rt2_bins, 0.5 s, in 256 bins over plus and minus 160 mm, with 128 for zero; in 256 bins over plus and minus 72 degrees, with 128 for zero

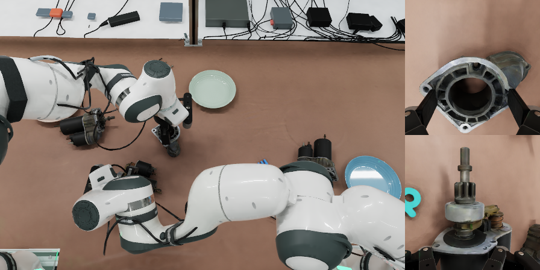R 290 206 30, 50 -8 -86, 81 -30 50, 63. L 475 95 49, -1 1 -100, -100 -3 1, 88. Camera -2 -4 951, 46 -3 -89, -1 -100 3

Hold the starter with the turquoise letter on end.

0 128 128 128 128 128 128 188 128 128 128 128 128 128 1
